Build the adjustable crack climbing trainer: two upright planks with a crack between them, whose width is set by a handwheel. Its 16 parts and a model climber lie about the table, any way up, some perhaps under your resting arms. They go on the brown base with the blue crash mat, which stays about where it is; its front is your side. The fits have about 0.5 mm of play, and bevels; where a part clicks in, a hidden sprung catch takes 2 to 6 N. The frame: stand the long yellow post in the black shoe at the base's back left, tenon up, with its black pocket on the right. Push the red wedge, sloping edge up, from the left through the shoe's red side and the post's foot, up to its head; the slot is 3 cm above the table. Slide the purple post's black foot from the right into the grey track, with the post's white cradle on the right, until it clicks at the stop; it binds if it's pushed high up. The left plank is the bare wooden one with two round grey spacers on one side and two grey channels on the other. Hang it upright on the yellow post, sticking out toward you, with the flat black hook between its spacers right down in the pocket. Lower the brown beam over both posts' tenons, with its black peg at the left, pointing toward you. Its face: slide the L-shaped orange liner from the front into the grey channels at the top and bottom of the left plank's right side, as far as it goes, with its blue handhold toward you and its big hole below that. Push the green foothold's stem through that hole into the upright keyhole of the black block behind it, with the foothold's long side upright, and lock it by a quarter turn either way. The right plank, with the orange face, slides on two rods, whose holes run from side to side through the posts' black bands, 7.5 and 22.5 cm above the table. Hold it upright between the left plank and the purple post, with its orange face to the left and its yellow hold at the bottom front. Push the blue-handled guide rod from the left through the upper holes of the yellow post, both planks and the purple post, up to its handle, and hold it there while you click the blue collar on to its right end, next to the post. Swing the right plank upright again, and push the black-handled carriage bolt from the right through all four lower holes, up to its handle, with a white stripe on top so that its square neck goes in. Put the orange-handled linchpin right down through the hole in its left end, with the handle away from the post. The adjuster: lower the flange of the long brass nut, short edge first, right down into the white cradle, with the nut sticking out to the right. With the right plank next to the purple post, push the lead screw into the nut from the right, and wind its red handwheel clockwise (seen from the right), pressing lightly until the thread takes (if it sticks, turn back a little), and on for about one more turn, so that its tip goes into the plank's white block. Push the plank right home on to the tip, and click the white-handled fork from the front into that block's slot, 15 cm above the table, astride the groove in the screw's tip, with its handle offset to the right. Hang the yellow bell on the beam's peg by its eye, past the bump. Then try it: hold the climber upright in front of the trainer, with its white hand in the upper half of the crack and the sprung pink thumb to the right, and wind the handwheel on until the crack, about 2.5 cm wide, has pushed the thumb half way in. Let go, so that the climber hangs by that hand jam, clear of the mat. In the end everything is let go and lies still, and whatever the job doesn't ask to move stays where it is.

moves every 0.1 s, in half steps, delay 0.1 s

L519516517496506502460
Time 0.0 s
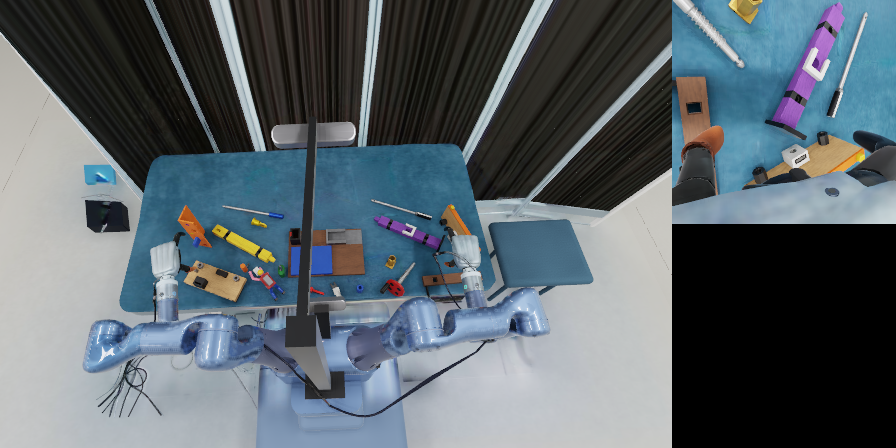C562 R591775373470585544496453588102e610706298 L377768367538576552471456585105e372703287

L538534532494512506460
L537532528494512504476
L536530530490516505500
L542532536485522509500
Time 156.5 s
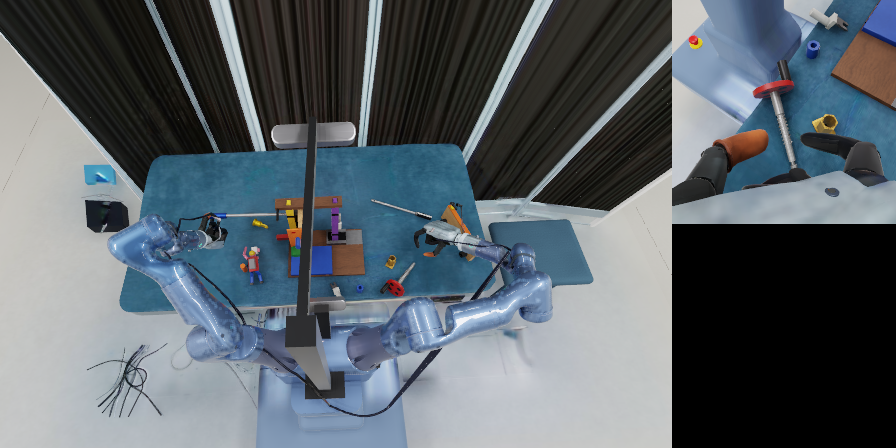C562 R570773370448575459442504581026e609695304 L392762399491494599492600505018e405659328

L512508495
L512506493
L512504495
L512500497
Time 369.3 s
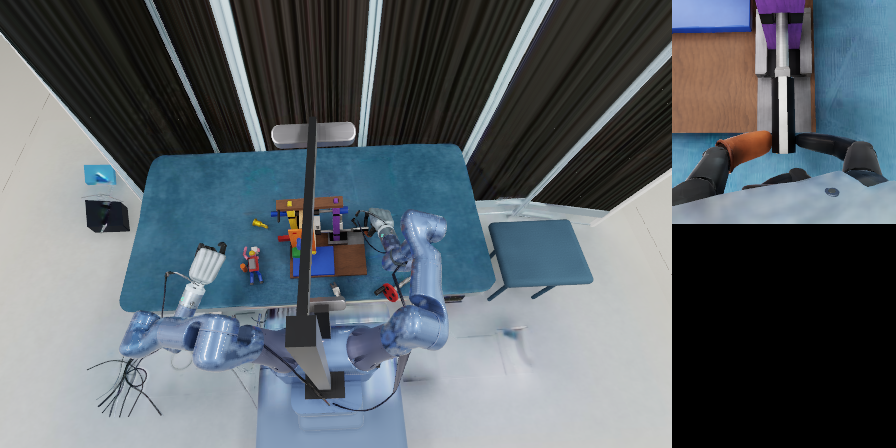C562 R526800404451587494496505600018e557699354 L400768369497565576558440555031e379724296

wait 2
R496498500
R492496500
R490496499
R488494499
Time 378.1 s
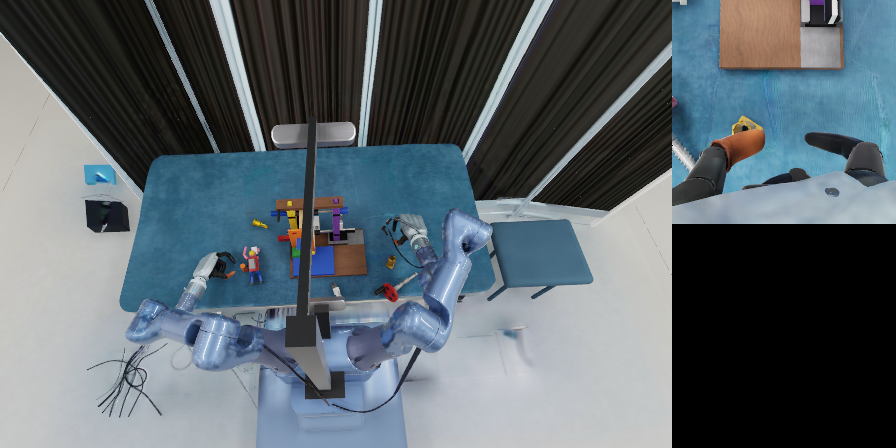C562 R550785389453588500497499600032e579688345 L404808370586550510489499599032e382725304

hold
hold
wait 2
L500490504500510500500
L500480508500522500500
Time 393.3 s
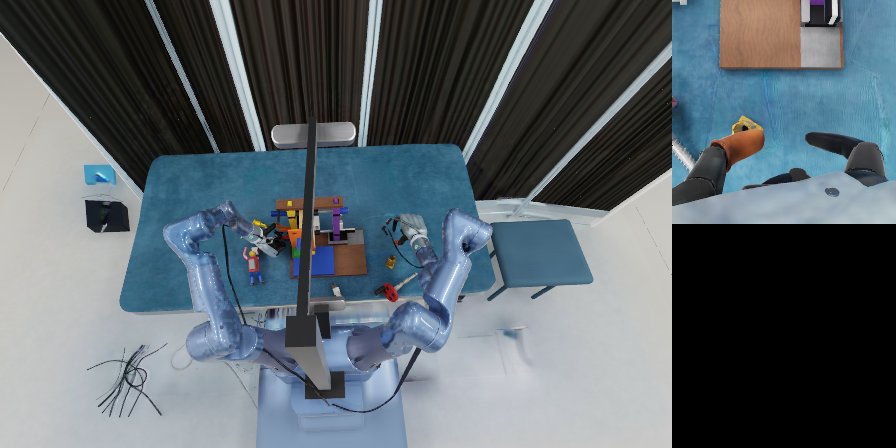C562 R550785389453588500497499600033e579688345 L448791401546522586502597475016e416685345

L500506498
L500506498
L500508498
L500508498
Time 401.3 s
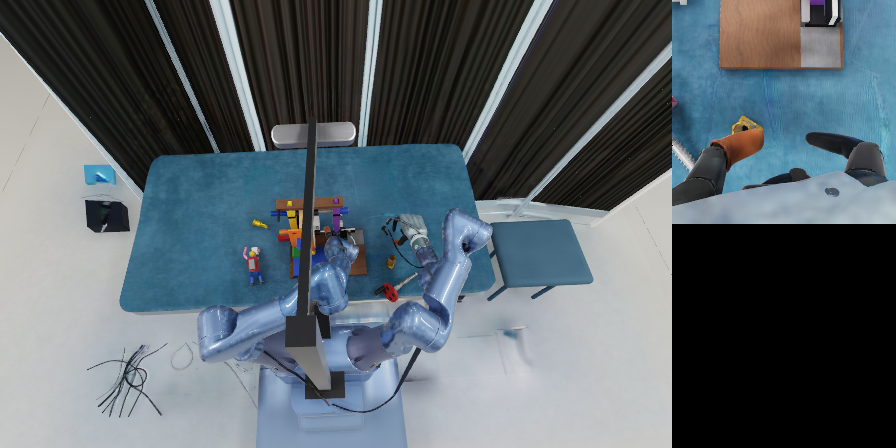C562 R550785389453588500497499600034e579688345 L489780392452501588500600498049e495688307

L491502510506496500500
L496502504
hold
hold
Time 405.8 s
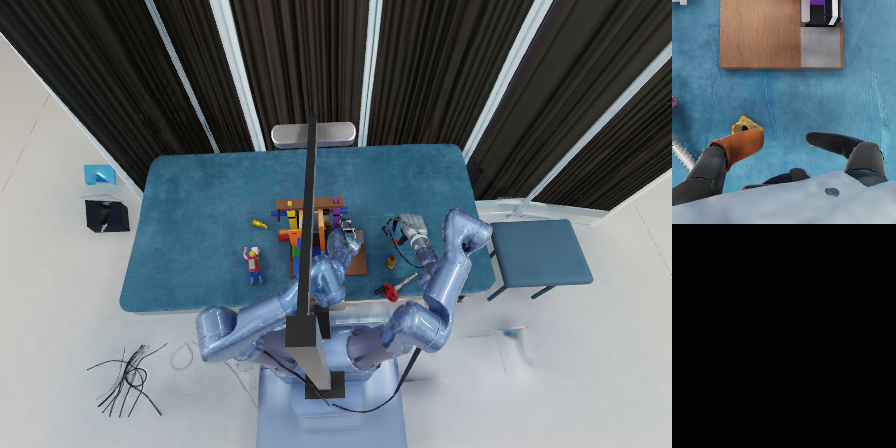C562 R550785389453588500497499600034e579688345 L490780398450500587500600500036e494691312

L514498503
L512498503
L508498502
L508496502
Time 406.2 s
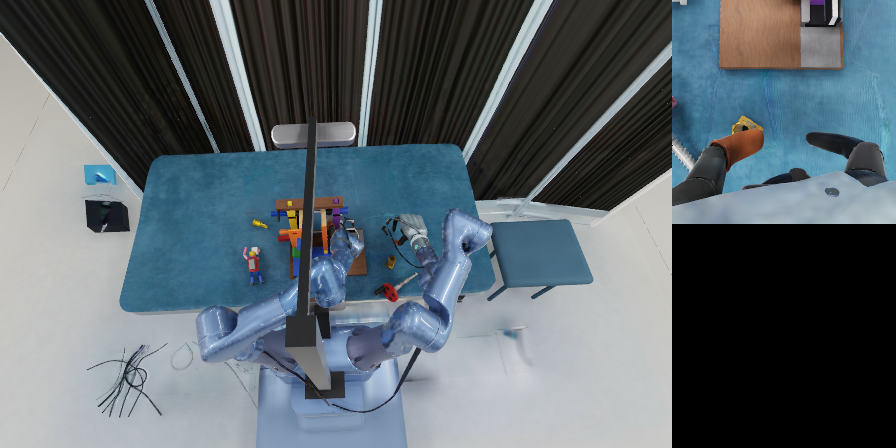C562 R550785389453588500497499600034e579688345 L492780398450500587500600500036e494691312

L508496504
L508496504
L506496504
L506496504
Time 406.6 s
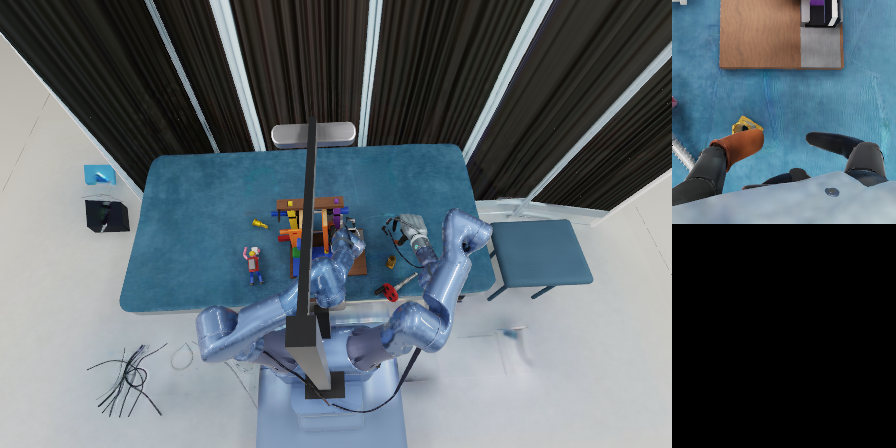C562 R550785389453588500497499600034e579688345 L492780398450500587499600500036e494692311

L506496504
L506496504
L506496504
L504496504
L504496504
L504496504
L500498502
L498498502
L498498500500500500526
L498498500500498500526
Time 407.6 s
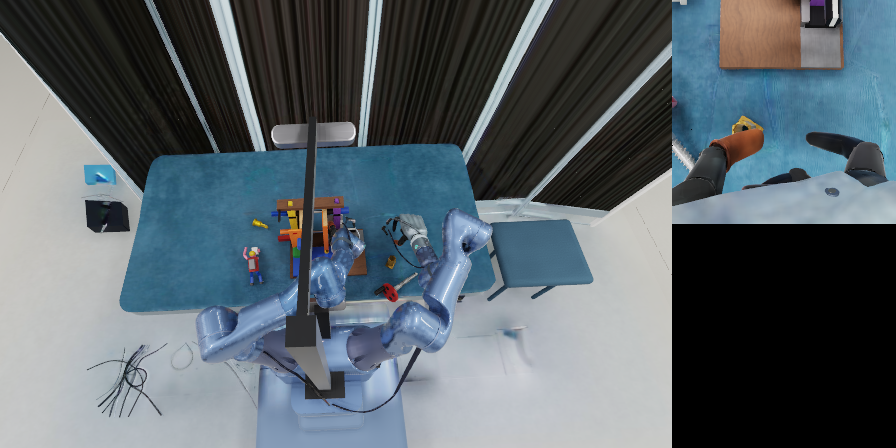C562 R550785389453588500497499600034e579688345 L492780398451500587499600500036e494692311

L498498500500498500521
L494504496498498500507
L494506494498498500505
L496506496498498500505
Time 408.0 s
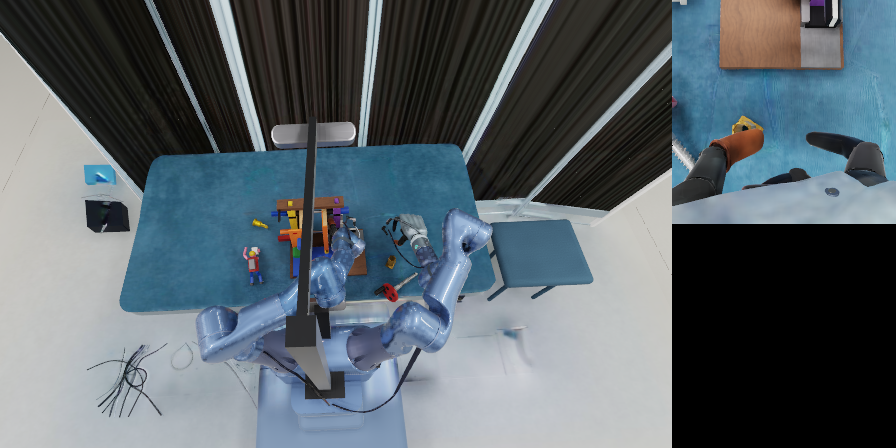C562 R550785389453588500497499600034e579688345 L493779399451499587500600501049e494692311

L496504496
L505504480
L514504467
L525502447494504504500
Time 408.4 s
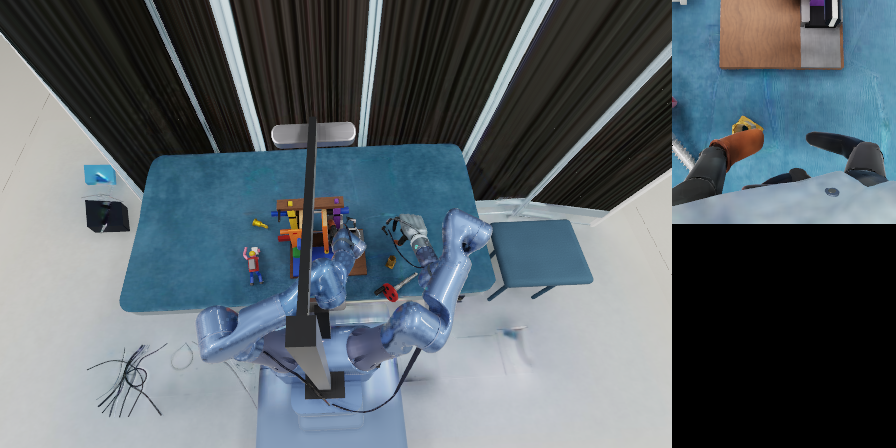C562 R550785389453588500497499600034e579688345 L494780396450499587500600501049e495691309

L528500435490508505500
L518498455492506504500
L508492460484510503500e490452507
L503488452474518503500e479428525
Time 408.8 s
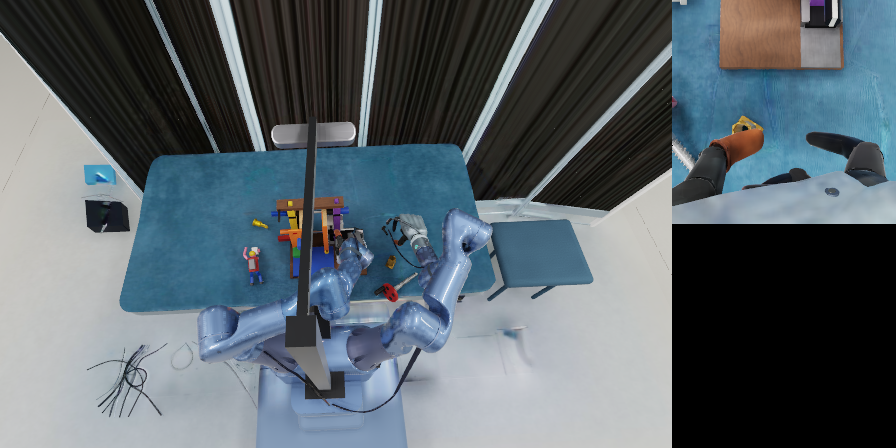C562 R550785389453588500497499600034e579688345 L498780386456505589496600493049e495686305

L501484450468520500500
L495484454468518498500
L486486459470520496500
L482486461470520496500
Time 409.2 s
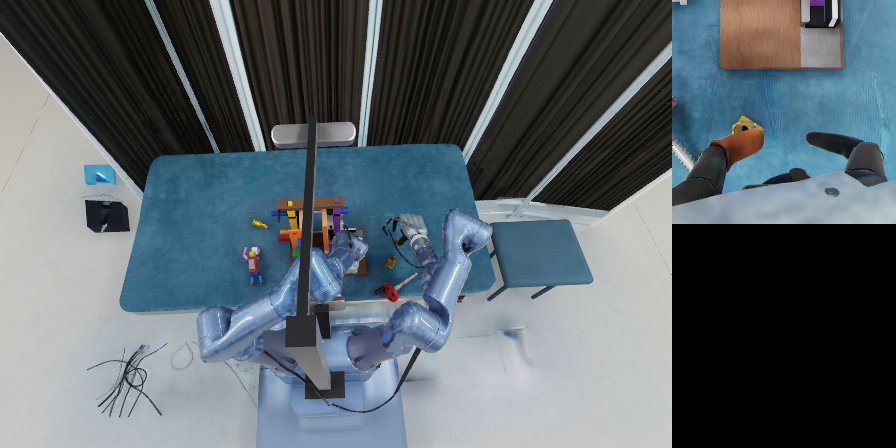C562 R550785389453588500497499600034e579688345 L498777376472525593493596472049e489673311

L476486463470522496500
L474486465472524496500
L464488468474524497500
L461488472476526497500
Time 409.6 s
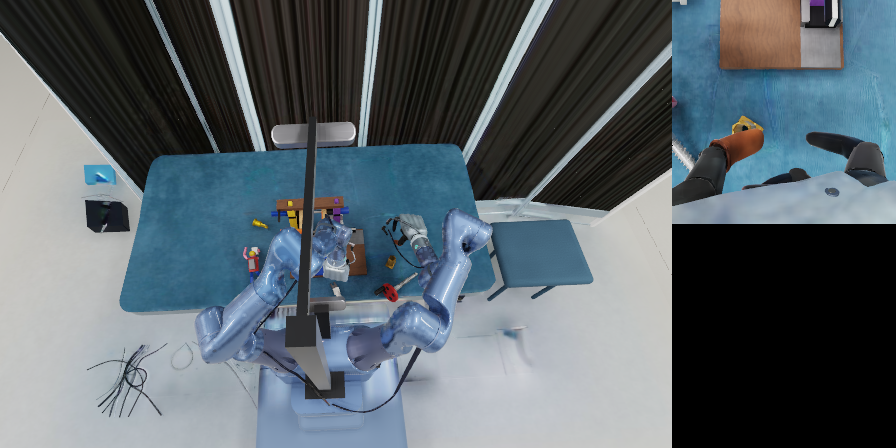C562 R550785389453588500497499600034e579688345 L493775369490544589488589456050e479663319

L451490475480528497500
L447490479482530497500
L435492484486532497500
L430492490492534498500e428474530
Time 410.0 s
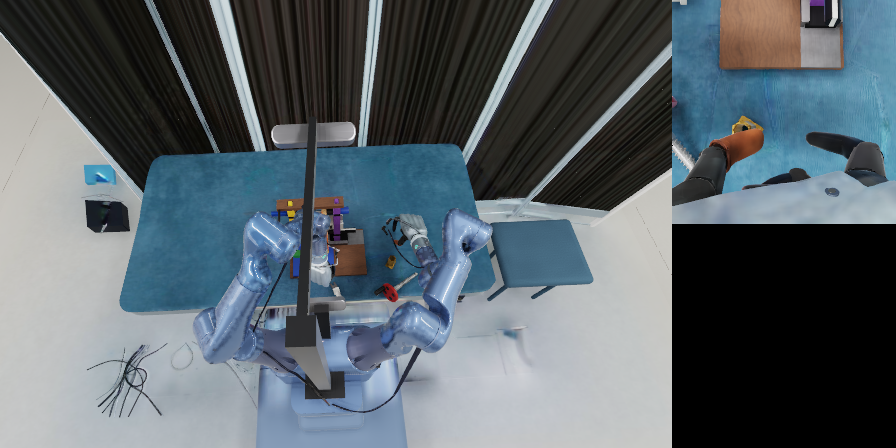C562 R550785389453588500497499600034e579688345 L483773365512554583478583449050e467658325

L424496496498532500500
L428496504502530500500
L446498505502518500500
L445500509506518502500
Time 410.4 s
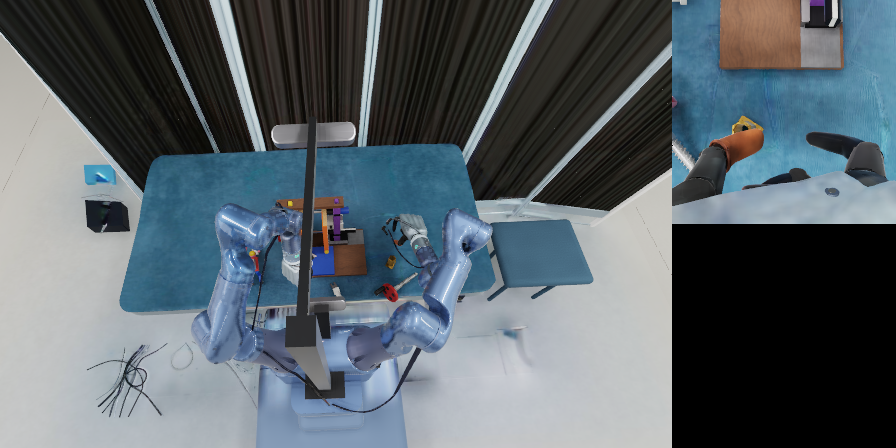C562 R550785389453588500497499600034e579688345 L470772365529555579467583455050e456654329

L443500511510522503500
L441500509510518505500
L468500506506508502500
L474500507506508502500
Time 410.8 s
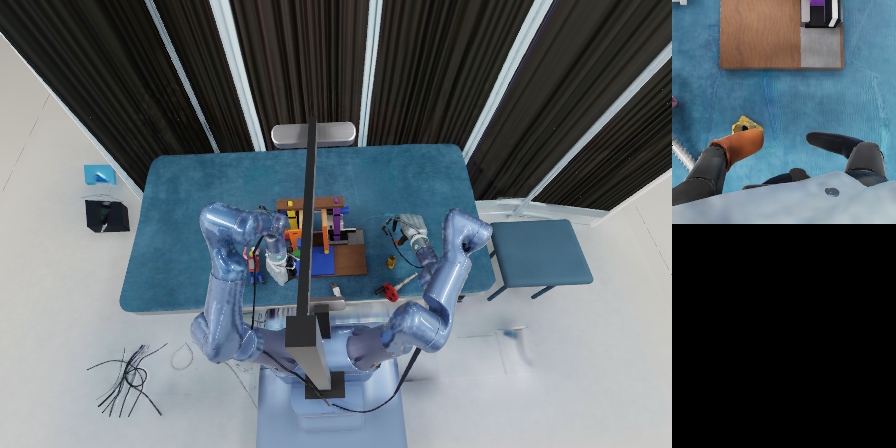C562 R550785389453588500497499600034e579688345 L461772367538551577461585464050e451652330

L472502506506510502500
L470502506506508504500
L476502505506506502500
L482500505504506502500
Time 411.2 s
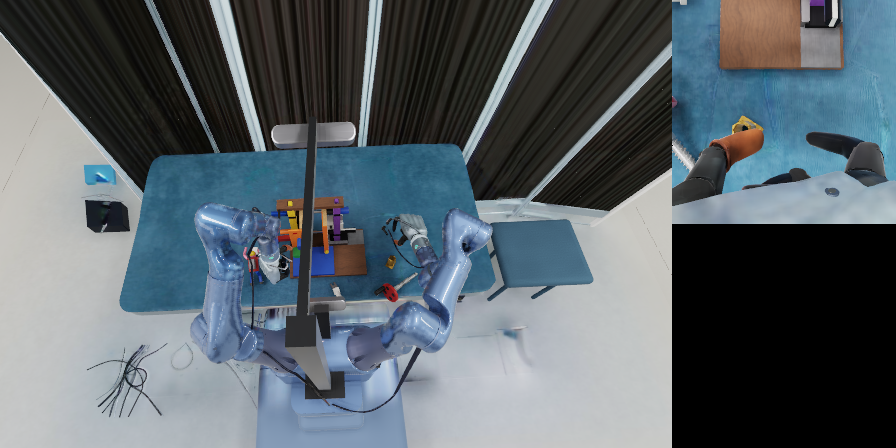C562 R550785389453588500497499600034e579688345 L456773368542548577457585471050e449652330

L482500503504504502500
L484500503504504502500
L484502503504504502500
L484502503
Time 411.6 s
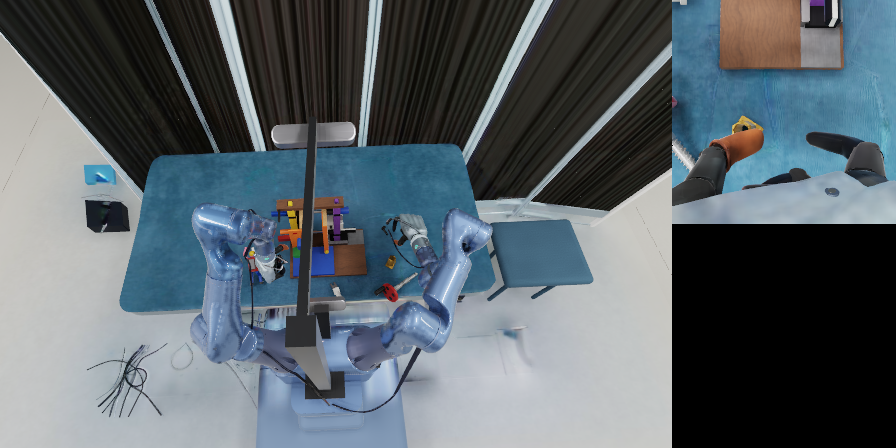C562 R550785389453588500497499600034e579688345 L453773369544546577455586474050e448651330

L488502501502502502500
L492500500
hold
hold
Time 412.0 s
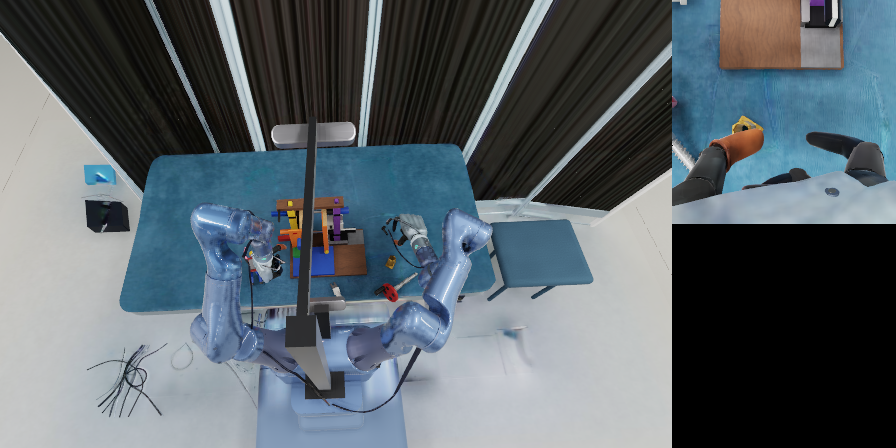C562 R550785389453588500497499600034e579688345 L452773369544546577454585475050e448651330

hold
L471502510510510505500
L443504519518520509500
L449504513514514509500
L451504515518512509500
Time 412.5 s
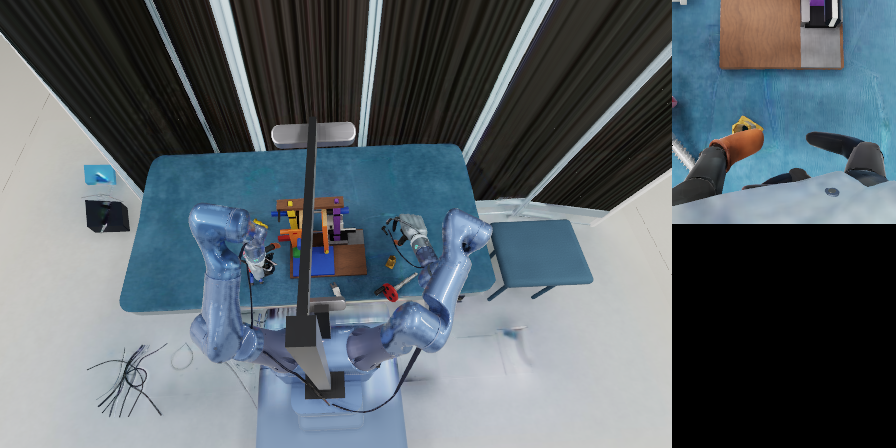C562 R550785389453588500497499600034e579688345 L444773372549542576449585487050e447652331

L441506523523518513500
L453506511513512511500
R504520498504490492509 L457506512515512513500
R510538497509480484509 L447506521523518517500
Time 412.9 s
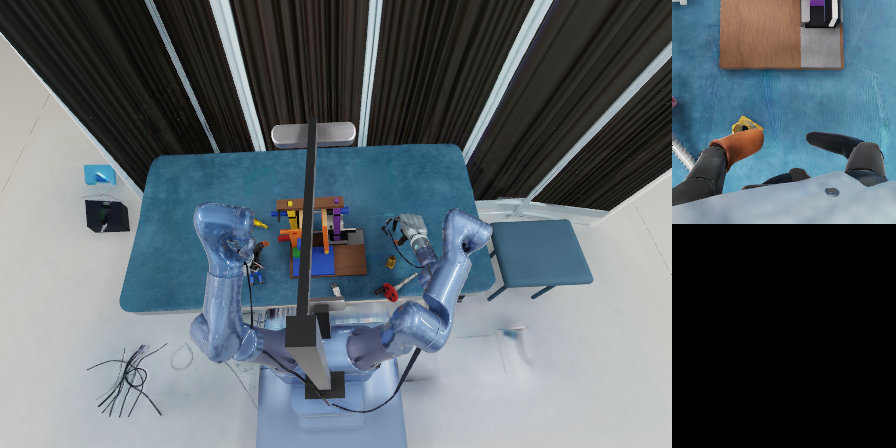C562 R550786390455589500494497600035e579690345 L435773376554535576442581504050e450657334

R512544493509474480506 L437510521525518521500
R510538495509472480500 L437510519525516521500
R508532498511470481500 L441510517525516523500
R508530498511470479500 L443510517525516523500
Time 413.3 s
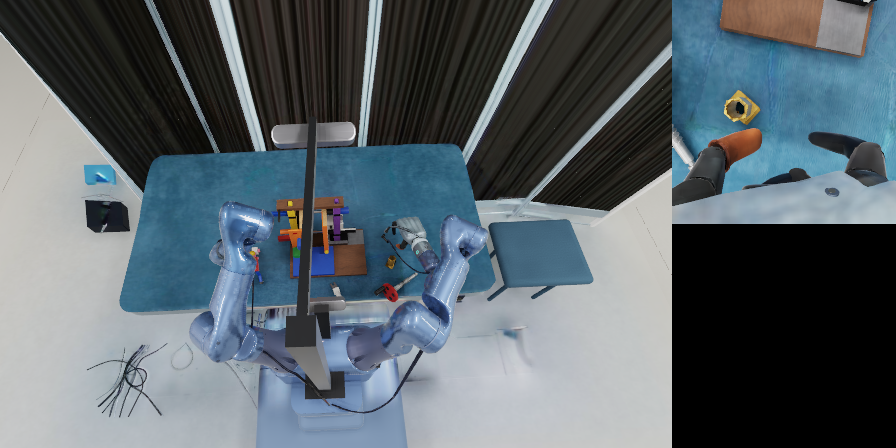C562 R553794389469595499474492596038e580697345 L422774381559529575432568527050e456670339

R508528496511470479500 L447510515525514525500
R506526496509470480500 L447510513525512527500
R506526496509470478500 L453510511523512527500e501604516
R506526496511470479500 L457510512523512527500e491598510
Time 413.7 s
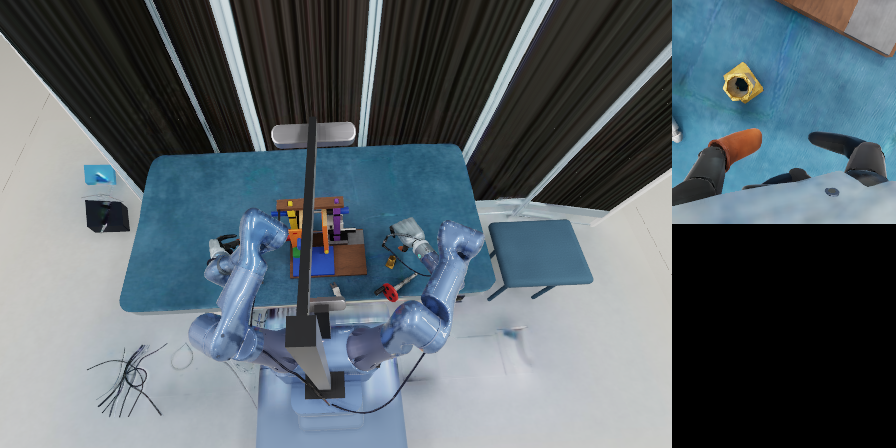C562 R555799389484599502452491587038e579703345 L412775385561527575424548544050e460691344

R504526494511472481500 L461506512523510527500
R504526494509472480500 L464508506520512529500
R502524492509470478500 L468506504520512531500
R502524492511470479500 L470506500518510531500
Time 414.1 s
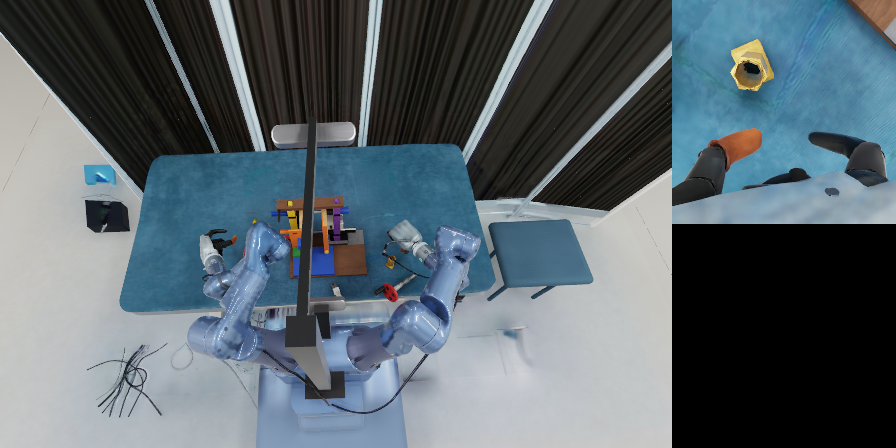C562 R556804389499600508434493575038e579708345 L404775387561528574421524556050e458708344

R499524488511470481500 L476504497516508531500e472554494
R497524484509470480500 L478502495516508533500e460542500
R489524475509474480500 L483496489516506531500
R484522467509476482500 L489494483514506533500
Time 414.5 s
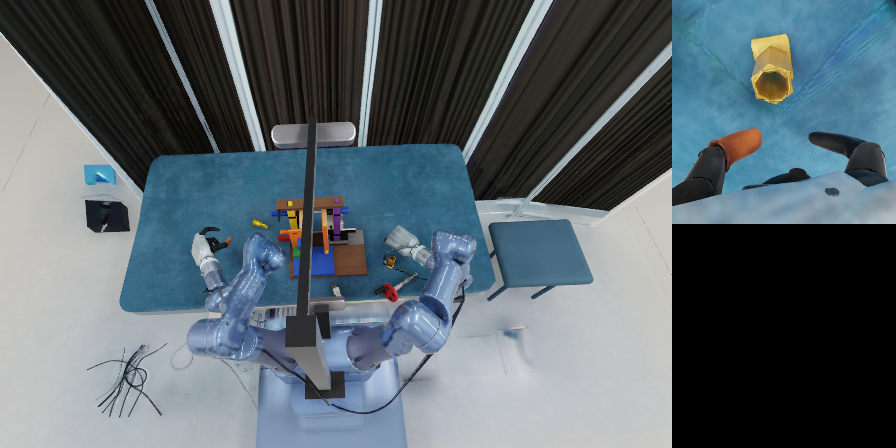C562 R556808386511598518419499559038e578711345 L400775387558534574422497562050e453720342

R487514475502488492500 L500494470508508534500e474536491
R495506490 L504490460504508534500e466526496
L500484460503504522500
L502488466499500512500
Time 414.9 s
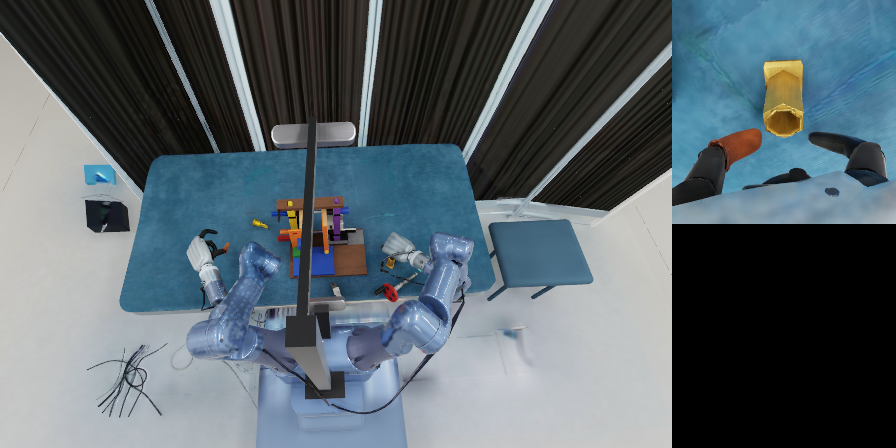C562 R555810383514597519416501555038e577713345 L400772380553543573428477566050e449725340

L502494470496500506500e471496508
L501494476e461490514
L497492482498498502500
L499496486
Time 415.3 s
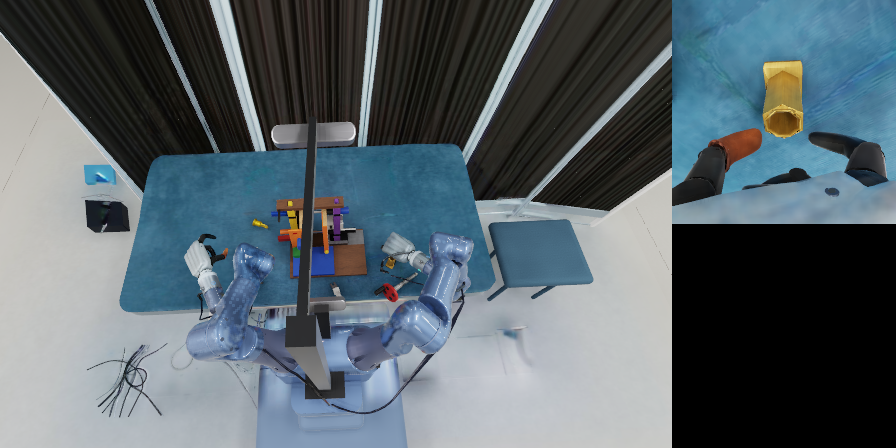C562 R555810383514597519416501555038e577713345 L400771375552547572429477567050e445726341

L499496488498500504500
L501496486e480498505
L501496484e476498505
L499496490500498500500
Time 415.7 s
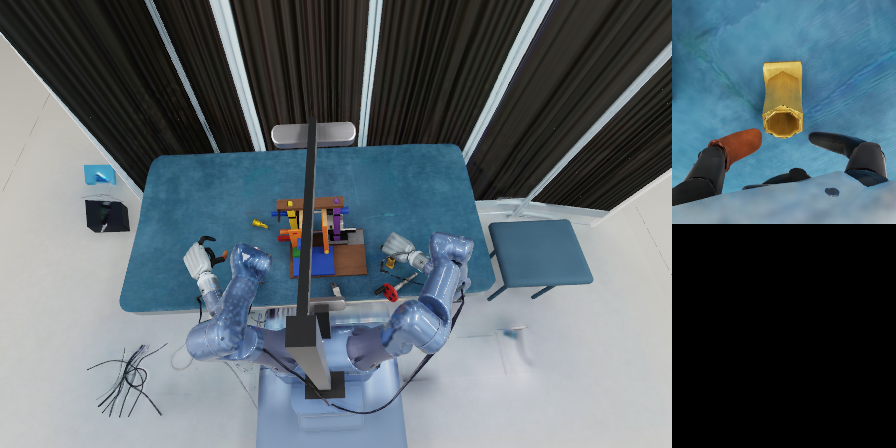C562 R555810383514597519416501555038e577713345 L401770373551548571430476567050e444726341

L498498496
hold
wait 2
R493504488498498502500
R483508475
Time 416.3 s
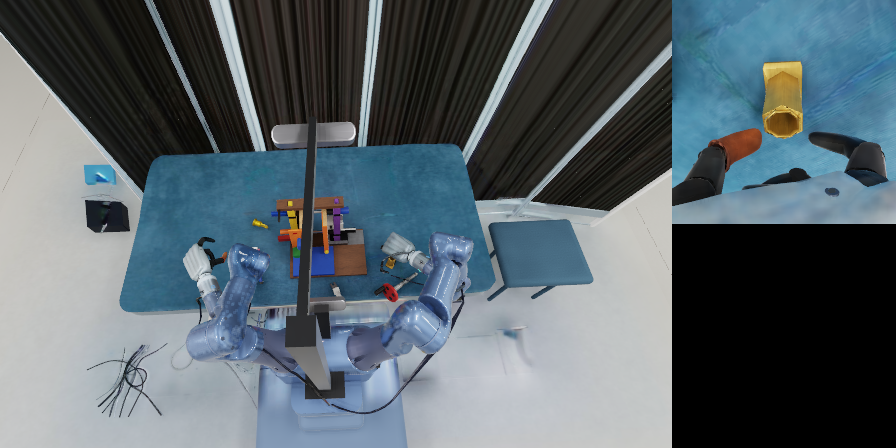C562 R554810382514597519416501555038e577713345 L401770372551549571429476567050e442726342

R482508471
R483506475
R489502483
R491504485
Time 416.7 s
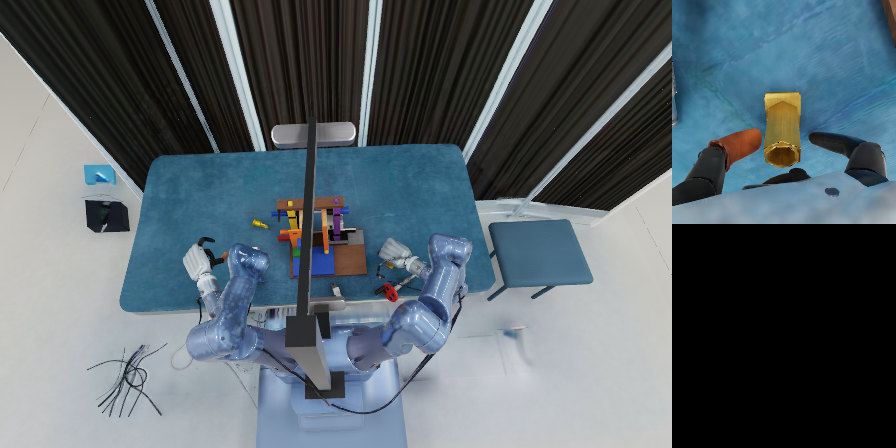C562 R551812377513597518416501554038e576715345 L400770372551549571429476567050e442726342

R496502494500500500460
R500500498500500500460
R502498500500500500482
R502498500500500500482
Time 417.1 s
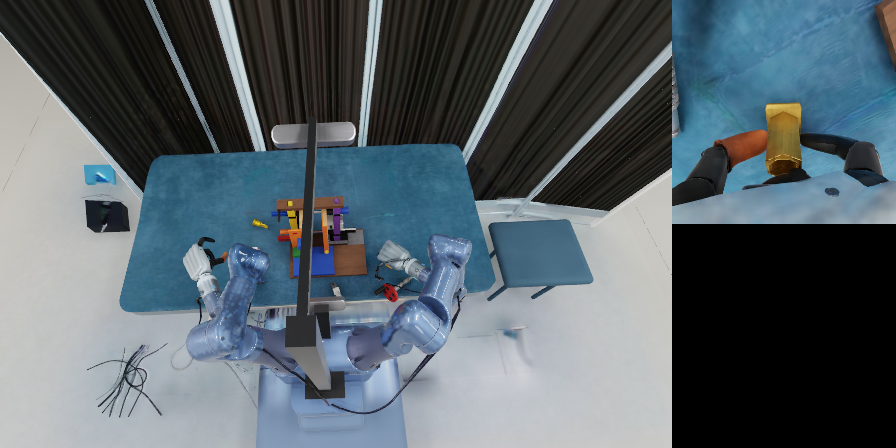C562 R550812376513597518416501554023e576714345 L400770372551549571429476567050e442726342

R502498500500500500482
R502490500
R500484502
R500470504
R500458502
R502470504
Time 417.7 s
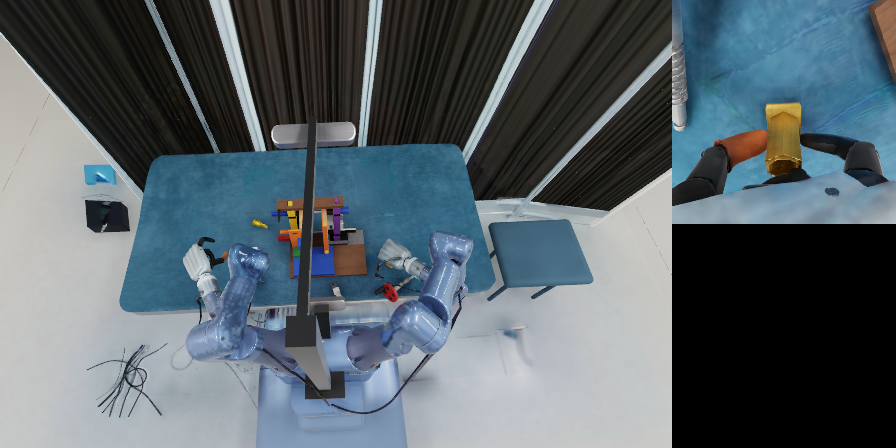C562 R550807376513598517416502554023e576711346 L400770372551549571429476567050e442726342

R500488504
hold
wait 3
R500480502500502504490
R498464504496504508490
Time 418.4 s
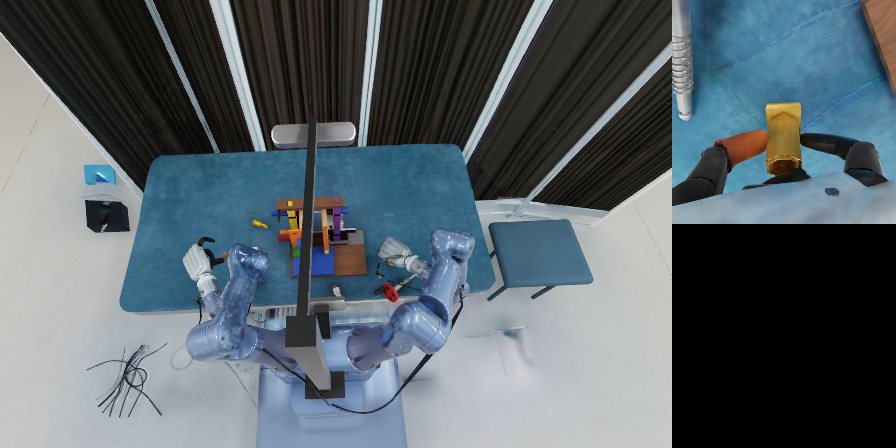C562 R550805376512598517416501554023e577707346 L400770372551549571429476567050e442726342

R493450514491510520490
R489444519486514527490
R487448523484516529490
R483456523484516529490
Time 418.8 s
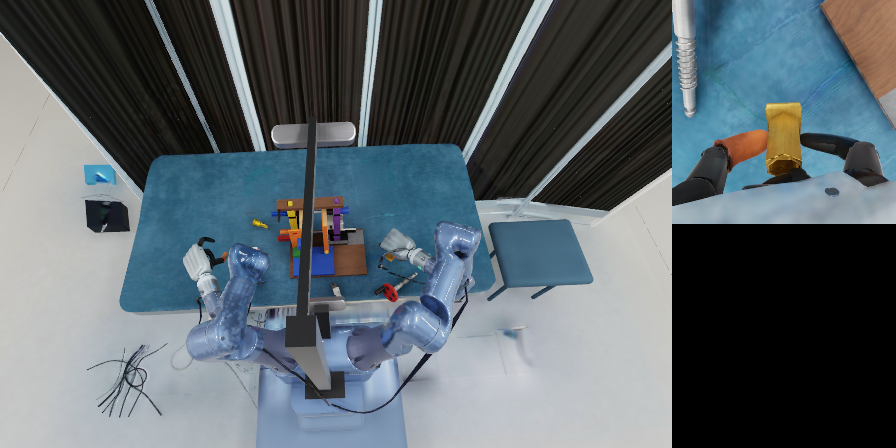C562 R548794379495600507423492563023e578700347 L400770372551549571429476567050e442726342

R483464521484516527490
R481468523484516527490
R481470525484516529490
R482472527484516529490
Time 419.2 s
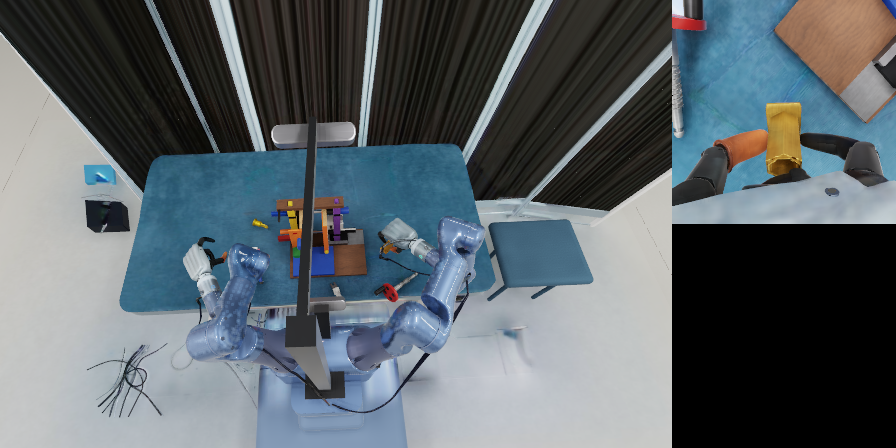C562 R544788383474596495433486573023e578695346 L400770372551549571429476567050e442726342

R482472527484516527490
R480474527484516527490
R478476527484516529490
R478478527484516529490
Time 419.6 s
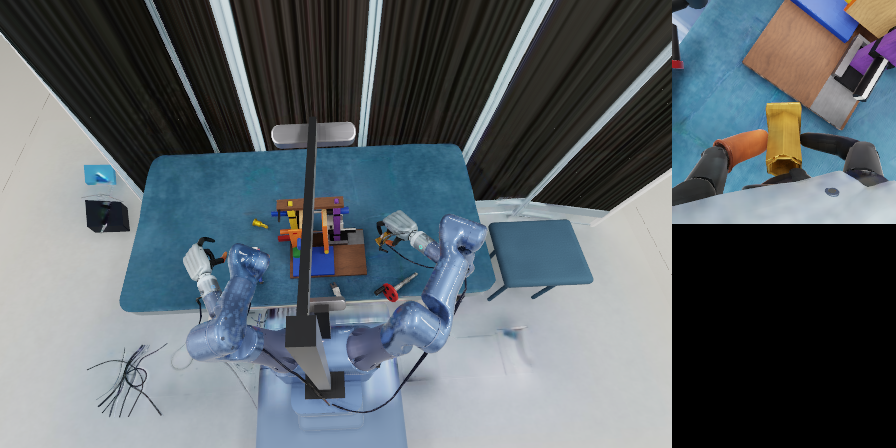C562 R539782387453587488446483582023e578694346 L400770372551549571429476567050e442726342

R478478527484518529490
R477480527484518529490
R475480527484516529490
R475482525482516529490
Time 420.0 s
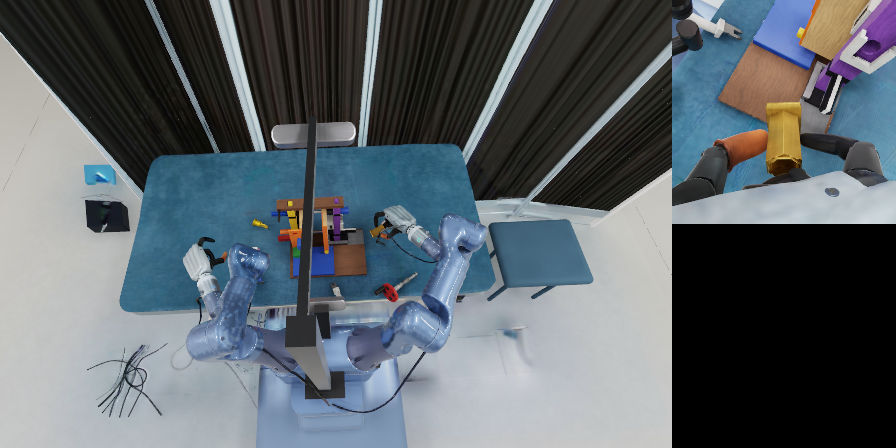C562 R534777393433573485461483590023e578694346 L400770372551549571429476567050e442726342

R471484522482518529490
R469486524482518529490
R463486522482516531490
R463486522482516529490
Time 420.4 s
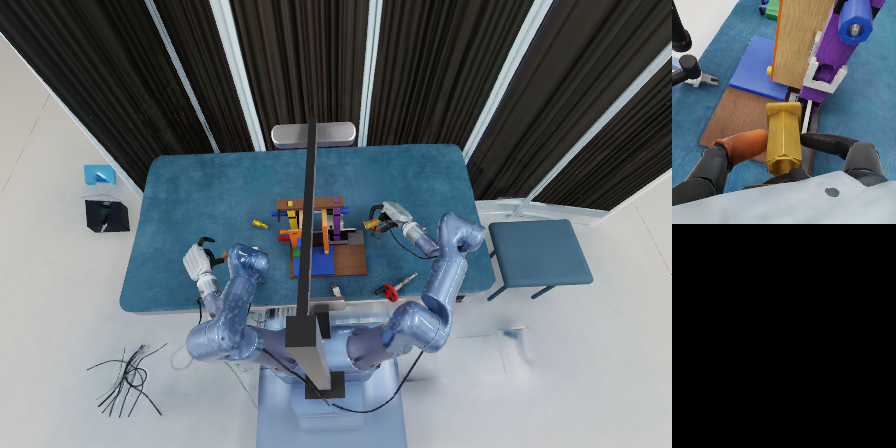C562 R528774397418555486476488596023e577695347 L400770372551549571429476567050e442726342

R459486520482516529490
R457488520482518531490
R457490516484514527490
R461494510489510519490
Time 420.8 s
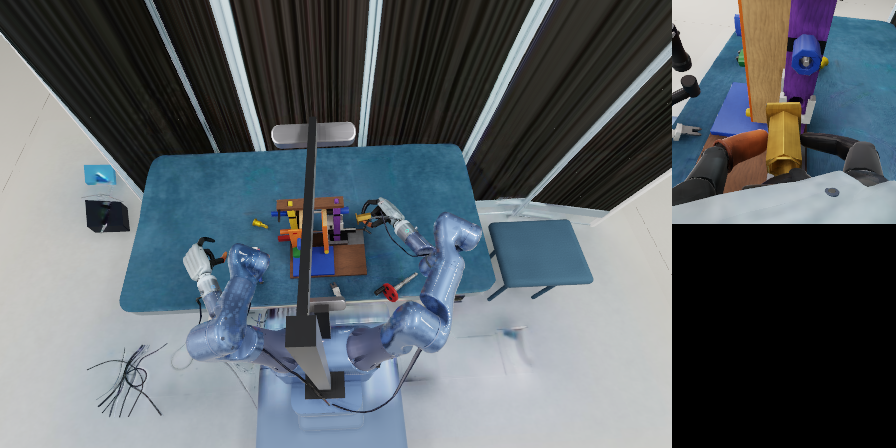C562 R520771401407535490488497599024e576696348 L400770372551549571429476567050e442726342

R468496508491508516490
R474498505491508514490
R486498503496504508490
R486498501
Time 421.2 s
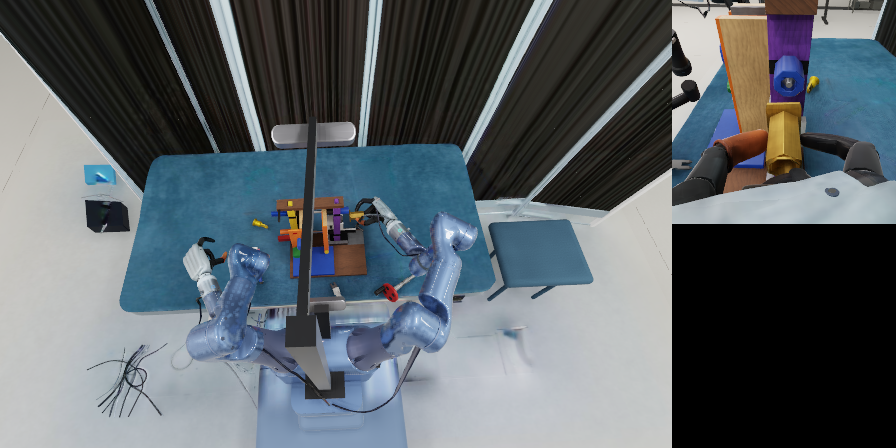C562 R515770402404527493493501600024e574697349 L400770372551549571429476567051e442726342

R486498501498502502490
R482498501
R484500501498502504490
R484500501
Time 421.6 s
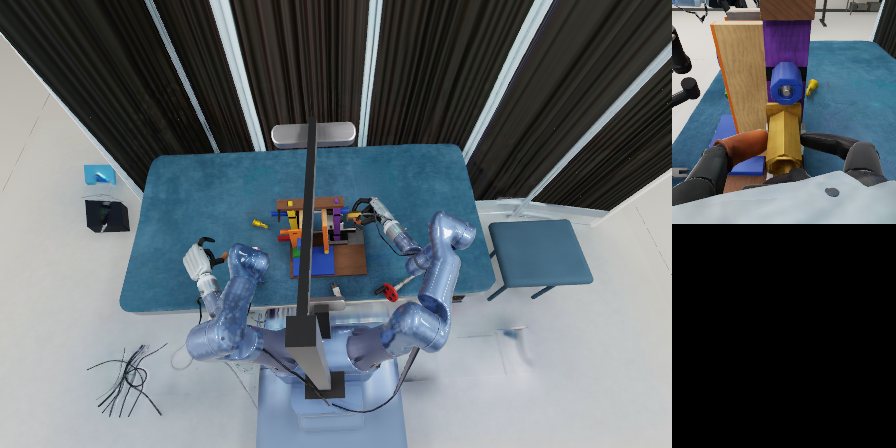C562 R513770403404526494494501600024e573698349 L400770372551549571429476567051e442726342

R484500499498502504490
R490498499
R496500500
hold
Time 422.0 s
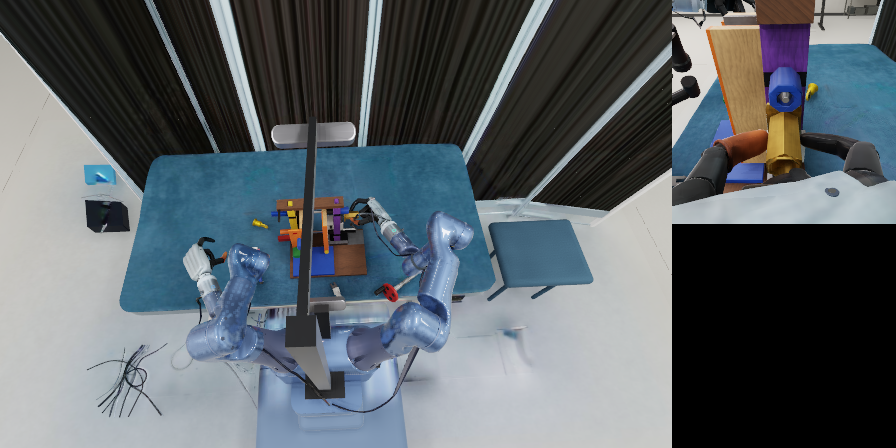C562 R511770402403525494495502600024e572698349 L400770372551549571429476567051e442726342

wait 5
R494500500
R488500499
R484500499502498500490
R484500497
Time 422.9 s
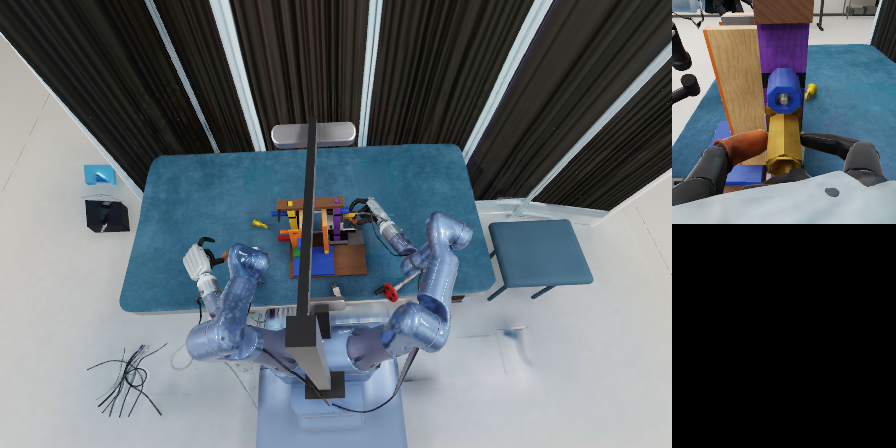C562 R509770403403524495495502600024e572699350 L400770372551549571429476567051e442726342

R488500499
R494500500
hold
hold
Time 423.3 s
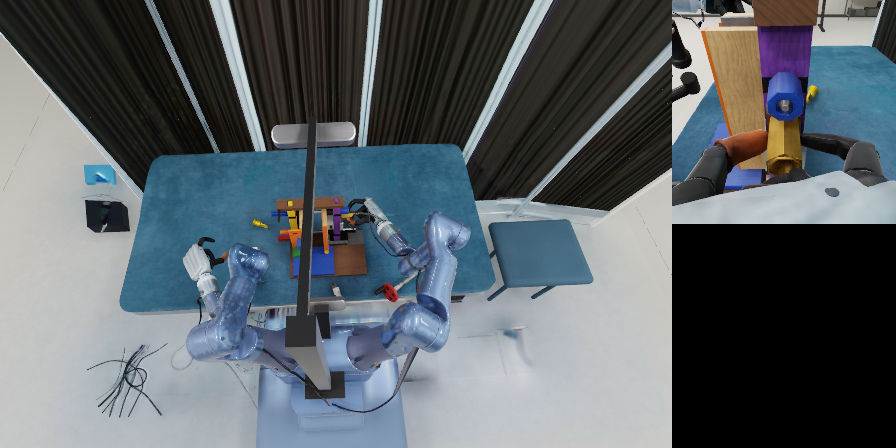C562 R508770402403524494494502600024e571699350 L400770372551549571429476567051e442726342

hold
R496500498
R494500498498498500490
R496504498
R498508498
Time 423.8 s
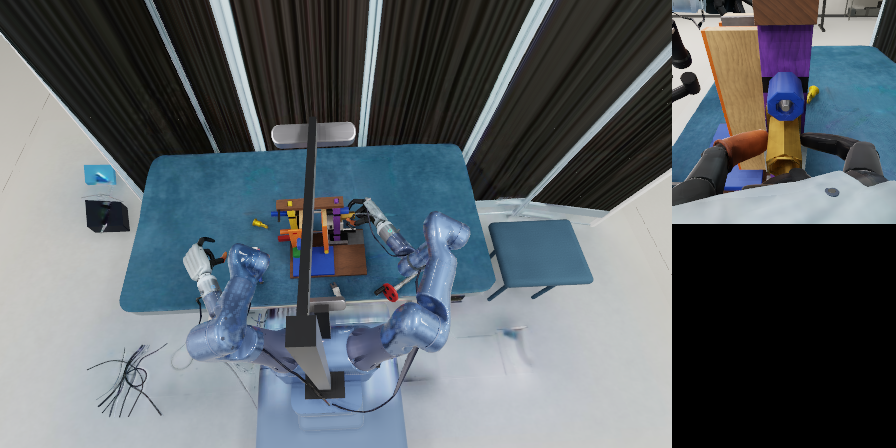C562 R508770402403524494494502600024e571700350 L400770372551549571429476567051e442726342

R498510498500500496490
R496512498
R496510498500500496490
R496510498
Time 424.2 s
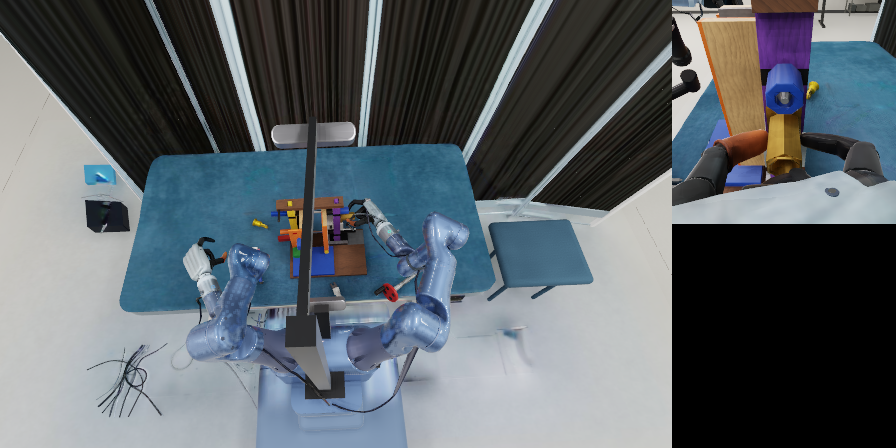C562 R508772402404527494494502600024e570701350 L400770372551549571429476567051e442726342

R498512498
R498516496
R500500500500500500490
R500500500
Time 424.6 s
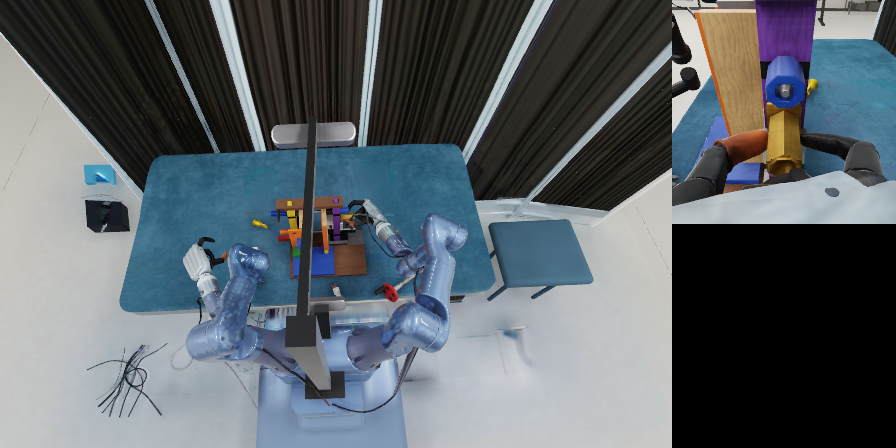C562 R508774402404527494495501600024e570702350 L400770372551549571429476567051e442726342

hold
hold
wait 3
R500500500500500496490
R500502498
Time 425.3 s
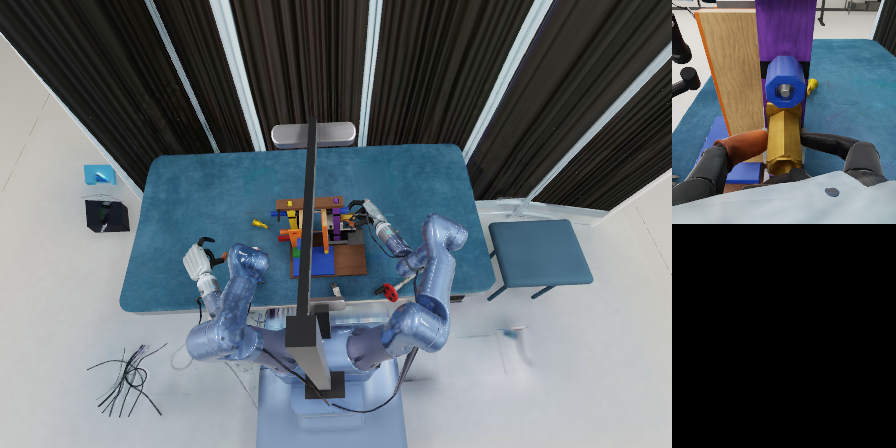C562 R508773403404528495495501600024e570702350 L400770372551549571429476567051e442726342

R500504498
R500510498
R500514498
R500518498
